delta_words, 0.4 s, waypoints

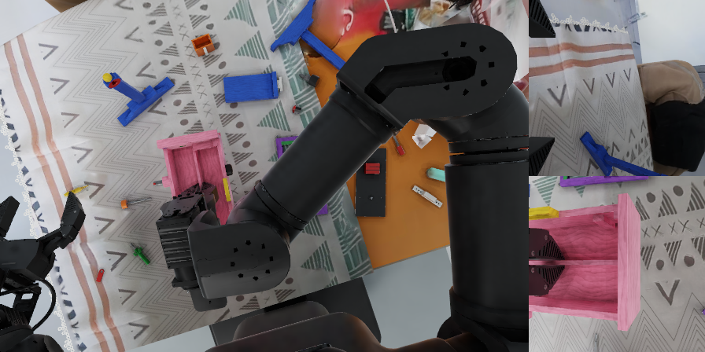R -114 668 -32, -5 97 25, -98 -1 -19, 5. L -421 685 -32, -7 60 80, 100 2 8, 108. Camera 808, 1 100 -1, 100 -1 0

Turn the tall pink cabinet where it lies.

R right 1 down 63 cw 14 close 5
